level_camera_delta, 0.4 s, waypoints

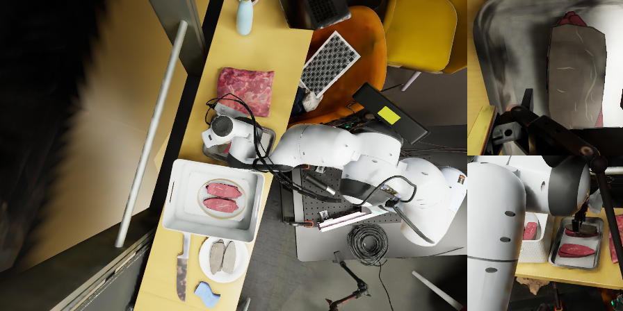R -38 1140 122, 1 100 1, 92 -1 -39, 89. Camera 1175, 0 100 3, 100 0 0

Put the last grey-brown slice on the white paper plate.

R500499500500500500499
